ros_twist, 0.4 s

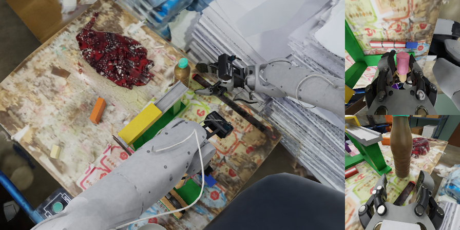R 497 -315 50, 67 72 -17, 73 -68 0, 80. L 292 -142 98, -7 -17 -98, -99 -8 9, 32. Camera 205 23 998, 25 -21 -95, -64 -77 0

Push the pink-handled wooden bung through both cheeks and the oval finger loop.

right_twist: {linear: {x: 0.000, y: 0.000, z: 0.000}, angular: {x: 0.00, y: 0.00, z: 0.00}}
right_gripper: {position: 0.080}
left_twist: {linear: {x: -0.011, y: -0.012, z: -0.065}, angular: {x: -0.01, y: 0.01, z: 0.01}}
left_gripper: {position: 0.000}
